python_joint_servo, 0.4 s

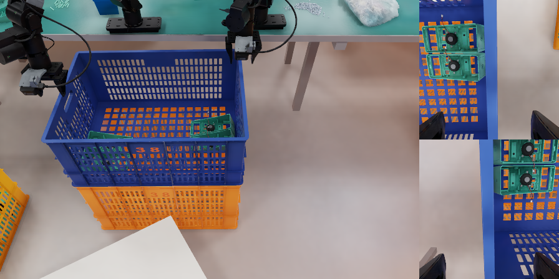R joints 157 79 29 -31 -3 -22, -195 -156 -4, -15 1 -99, 2 100 0, 68. L joints 144 118 74 -37 -6 -34, -335 451 -3, -19 1 -98, 2 100 1, 69. Camera -1089 -42 704, 62 0 -79, -2 -100 -2
right.servo_j([2.738, 1.386, 0.507, -0.548, -0.054, -0.377])
right.gripper.move(0.068)
left.servo_j([2.519, 2.052, 1.295, -0.650, -0.103, -0.597])
left.gripper.move(0.069)

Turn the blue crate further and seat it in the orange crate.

finish()
